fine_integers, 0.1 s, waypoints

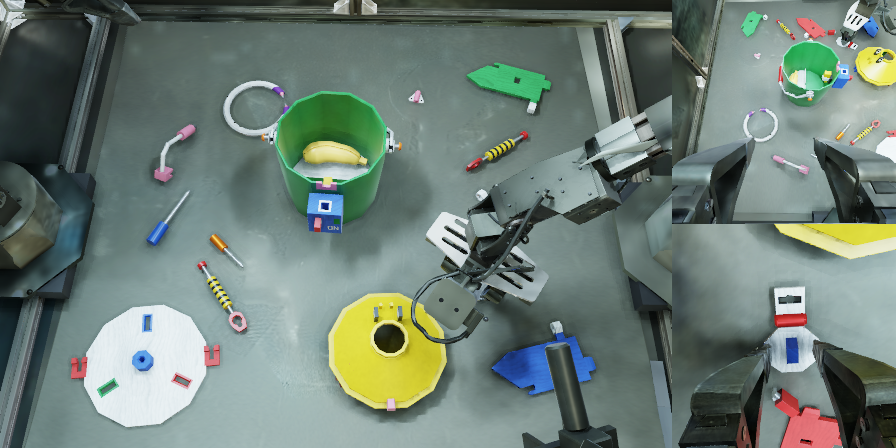R -62 -167 18, -4 3 -100, 58 82 0, 32. L 164 246 308, 0 -64 -77, -100 -1 0, 57. Camera -374 3 836, 44 2 -90, 3 -100 -1
-6180,-16699,1838,-9341,-29486,-186,3160,16423,24604,30837,18274,-18136,6556,5718

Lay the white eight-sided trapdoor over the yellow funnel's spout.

-6194,-16652,1911,-9425,-29448,-294,0,16384,24647,30816,18312,-18194,6513,5804
